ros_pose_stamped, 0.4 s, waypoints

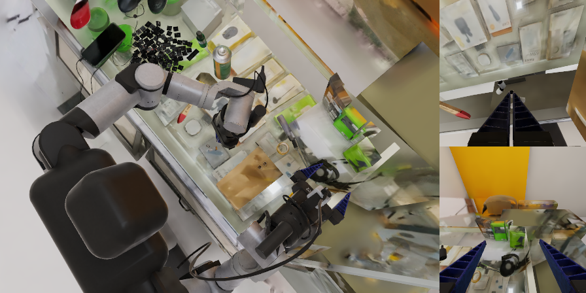R 538 -227 286, 96 13 -24, 13 -99 1, 103. L 376 90 13, -19 2 -98, -13 -99 0, 7. Camera 213 -160 1379, 11 16 -98, 83 -56 0
right_pose: {position: {x: 0.5377, y: -0.2270, z: 0.2864}, orientation: {x: -0.785, y: -0.057, z: -0.616, w: 0.036}}
right_gripper: {position: 0.1033}
left_pose: {position: {x: 0.3757, y: 0.0901, z: 0.0125}, orientation: {x: -0.993, y: 0.067, z: 0.096, w: 0.004}}
left_gripper: {position: 0.0066}

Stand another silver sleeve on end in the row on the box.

right_gripper: {position: 0.1034}
left_pose: {position: {x: 0.3752, y: 0.0904, z: 0.0176}, orientation: {x: -0.994, y: 0.068, z: 0.082, w: 0.001}}
left_gripper: {position: 0.0000}
